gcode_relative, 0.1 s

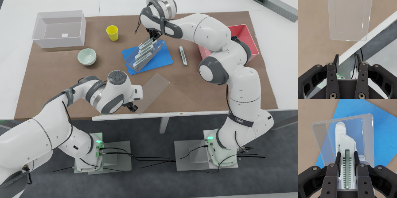R 623 -19 109, -2 2 -100, -77 -64 1, 23. L 171 137 91, 0 0 -100, -66 -75 0, 41. Camera -156 20 1026, 37 0 -93, -4 -100 -2

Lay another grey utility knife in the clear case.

T1 G91 G1 X1.1 Y0.4 Z-2.6 A0.0 B-0.1 C-0.1 S0.0
T2 G91 G1 X0.0 Y0.0 Z0.0 A0.0 B0.0 C0.0 S41.4
